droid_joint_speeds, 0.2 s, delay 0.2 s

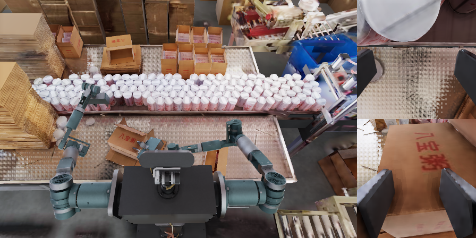R joints -31 98 -9 -86 1 40 68, 364 202 165, 45 79 -41, 87 -50 0, 40. L joints -137 -71 120 -64 -30 87 -17, 687 479 152, 25 0 -97, -1 -100 0, 73. Camera -179 -14 1314, 54 -3 -84, -2 -100 2

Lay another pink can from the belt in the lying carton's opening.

[0.00, -0.01, 0.00, -0.02, -0.01, 0.01, 0.00, 0.50, 0.02, -0.04, 0.04, 0.12, 0.09, -0.18, -0.04, 0.10]
